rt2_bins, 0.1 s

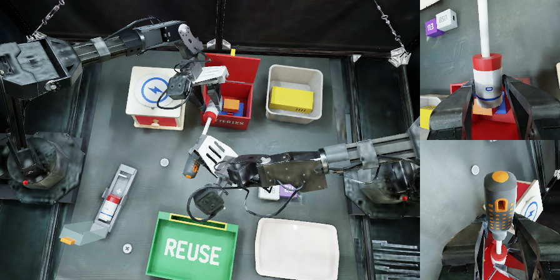R 11 39 189, 28 60 -74, 40 63 66, 29. L 155 10 141, -55 -35 -76, 8 88 -47, 32. Camera -182 12 923, 30 0 -95, 4 -100 1

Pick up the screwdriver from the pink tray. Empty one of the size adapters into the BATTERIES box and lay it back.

0 128 128 128 128 128 128 200 128 128 128 128 128 128 184
